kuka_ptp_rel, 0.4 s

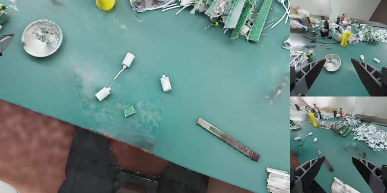R joints -147 -58 162 -129 33 38 64, 256 -381 233, 68 39 -62, 49 -87 0, 75. L joints 130 -40 -147 -118 -55 59 -31, 361 414 241, 74 -27 -62, -22 -96 17, 71. Camera 155 -13 866, 22 6 -97, 25 -97 0

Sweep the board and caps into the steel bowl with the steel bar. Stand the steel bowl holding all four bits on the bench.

R: PTP_REL {A1 -1.95, A2 10.58, A3 -12.88, A4 1.55, A5 -7.64, A6 -7.74, A7 -1.72}
R: GRIP(60.8)
L: PTP_REL {A1 2.52, A2 8.08, A3 7.55, A4 7.74, A5 -46.59, A6 -0.82, A7 42.34}
L: GRIP(54.1)
